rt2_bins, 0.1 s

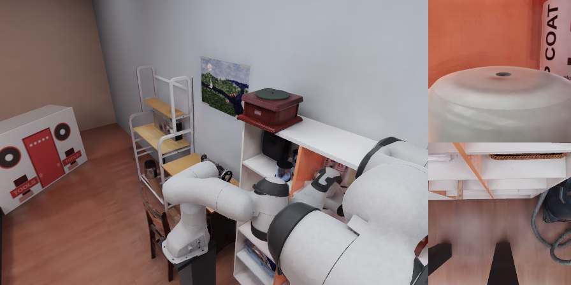R 331 -316 320, -1 2 -100, -2 -100 -2, 78. L 680 104 58, 65 73 -20, 74 -67 0, 71. Camera -411 -365 842, 54 70 -47, 79 -61 0

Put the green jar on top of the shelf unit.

0 128 128 128 128 128 128 0 128 128 128 128 128 128 43
